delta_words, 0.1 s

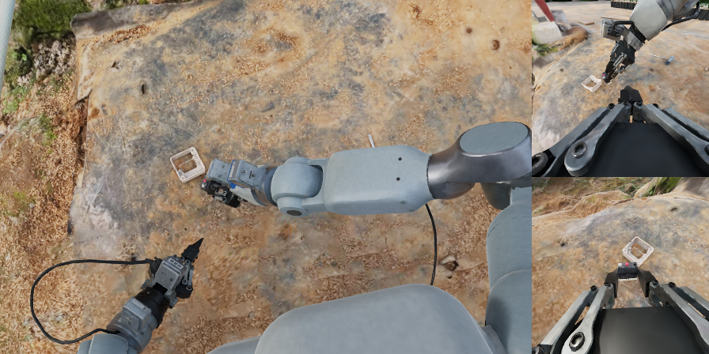R -117 1373 284, -59 79 19, 29 -1 96, 33. L -127 1288 149, 47 48 74, 84 0 -54, 0. Camera 1447, 0 98 21, 100 0 0

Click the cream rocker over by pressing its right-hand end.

R left 9 down 3 away 11 tipaway 1 tipleft 5 close 13 L right 0
